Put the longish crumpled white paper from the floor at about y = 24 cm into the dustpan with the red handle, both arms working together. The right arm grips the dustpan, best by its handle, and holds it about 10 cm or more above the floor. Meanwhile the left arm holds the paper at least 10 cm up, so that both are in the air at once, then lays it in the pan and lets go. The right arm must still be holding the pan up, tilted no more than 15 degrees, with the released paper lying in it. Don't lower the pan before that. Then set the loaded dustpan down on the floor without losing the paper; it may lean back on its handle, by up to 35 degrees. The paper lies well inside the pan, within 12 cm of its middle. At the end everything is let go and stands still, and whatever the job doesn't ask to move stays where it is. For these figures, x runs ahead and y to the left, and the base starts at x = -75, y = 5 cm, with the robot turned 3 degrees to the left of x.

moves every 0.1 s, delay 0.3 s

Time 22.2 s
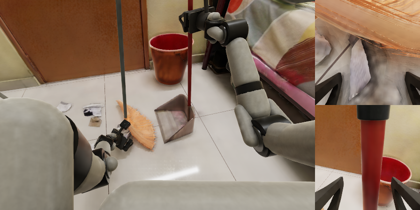C546 R530548426459513590590492542051e566575305 L455696374532582547582501442070e461591292

R502500501500501500482 L502499502501500500466
R502501501500501500483 L501501500500500499481
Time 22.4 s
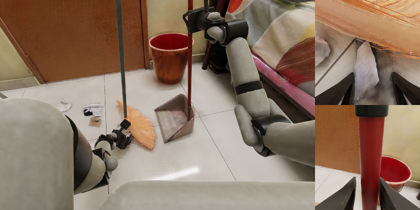C546 R530548426460513591591492542018e566575305 L456695375532582548581502442034e461591292

R501501501500501500483 L503504496
L503503497
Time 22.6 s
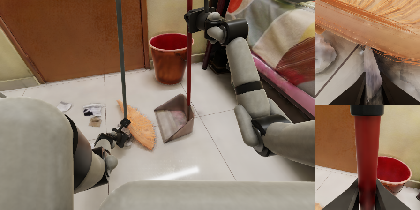C546 R530548426460513591591492542018e566575305 L455693377532581549581503442003e461591293

L502503497
L501503497e504502498
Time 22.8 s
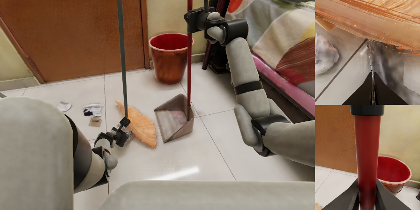C546 R530548426460513591591492541018e566575305 L455693377532581549582503442002e461591293

L500503497e504503497
L499503497e505503498
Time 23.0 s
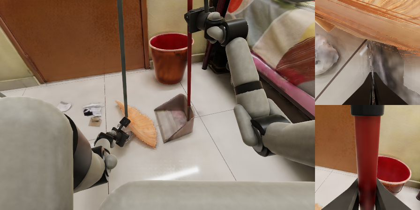C546 R530548426460512591591492541018e565575305 L456693377532581549582502442002e461590293

L499502497e505501500
L500502498e506501500
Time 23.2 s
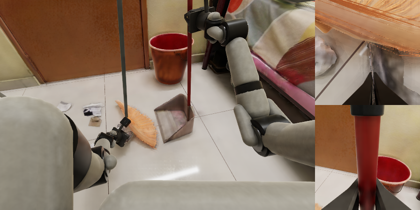C546 R530548426460512591591492541018e565575305 L456693377533581549581502442002e460591293

L500502498
L501502498
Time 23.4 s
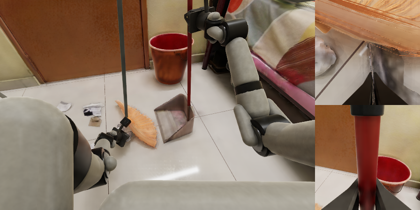C546 R530548426460512591591492541018e565575305 L456693377533581549581502442002e461591293

L500502498
L500502498
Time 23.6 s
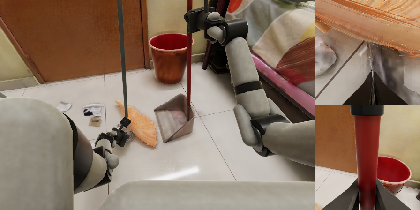C546 R530548426460512591591492541018e565575305 L456693377533581549582502442002e462591293

L500502498
R500496500 L496500495504500502499
